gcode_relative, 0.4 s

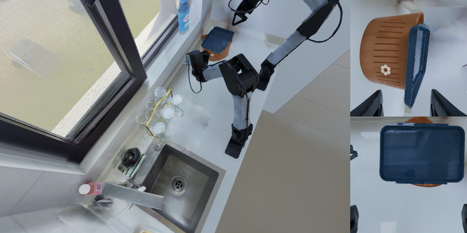R 270 -274 293, 42 0 -91, -1 -100 -1, 98. L 369 -129 119, 16 -94 -29, 7 -28 96, 45. Camera 124 560 818, 27 -33 -91, -87 -49 -8

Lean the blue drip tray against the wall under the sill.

T2 G91 G1 X0.6 Y0.7 Z0.6 A-0.1 B-0.1 C-0.3 S44.4
